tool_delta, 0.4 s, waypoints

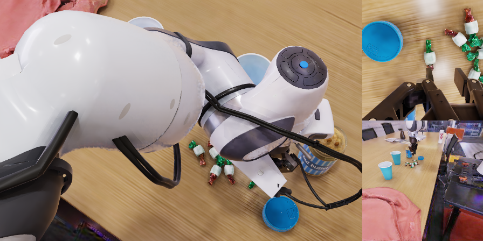R 157 831 307, 0 100 0, -71 1 70, 34. Camera 921, 0 91 42, 100 0 0

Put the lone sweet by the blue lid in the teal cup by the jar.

R507496519500500485500
